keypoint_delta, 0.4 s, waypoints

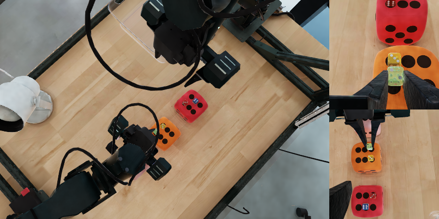R 17 396 143, -36 86 -37, -69 3 72, 79. L -31 591 20, 52 68 52, 71 0 -71, 13. Camera 705, 0 99 15, 100 0 0

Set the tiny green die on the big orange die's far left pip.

R500500500503500497497500503 L499518500492500509510500491
